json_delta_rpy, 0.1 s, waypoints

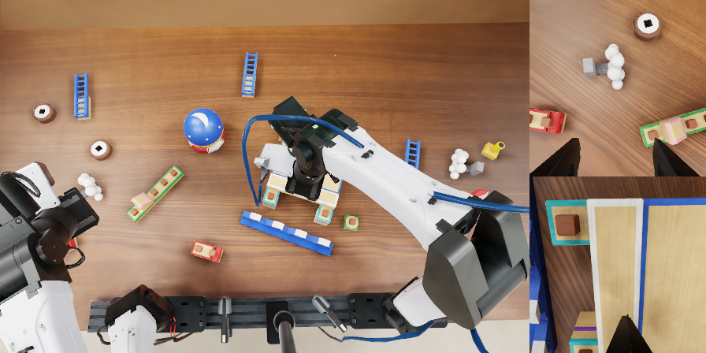R 263 -58 96, 1 3 -100, 95 -32 0, 0. L 195 377 190, 48 30 -82, 53 -85 0, 43. Camera 61 29 780, 30 -1 -95, -2 -100 0

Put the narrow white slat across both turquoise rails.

{"right": {"position": {"x": -9.6, "y": -6.3, "z": -24.0}, "rotation": {"roll": -1.6, "pitch": 2.2, "yaw": 0.5}}, "left": {"position": {"x": 0.9, "y": -0.3, "z": 0.3}, "rotation": {"roll": -0.5, "pitch": -0.4, "yaw": -0.3}, "grip": 0.48}}
